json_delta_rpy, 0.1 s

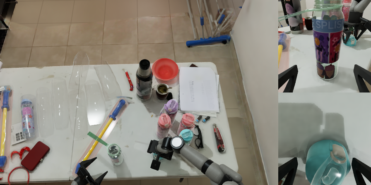R 380 -68 23, 0 -1 -100, 34 94 -1, 81. L 297 236 101, 65 -75 -6, -76 -66 0, 87. Camera 20 31 1354, 48 1 -88, 0 -100 -1

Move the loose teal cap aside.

{"right": {"position": {"x": 0.2, "y": -0.6, "z": -0.1}, "grip": 0.72}, "left": {"grip": 0.98}}
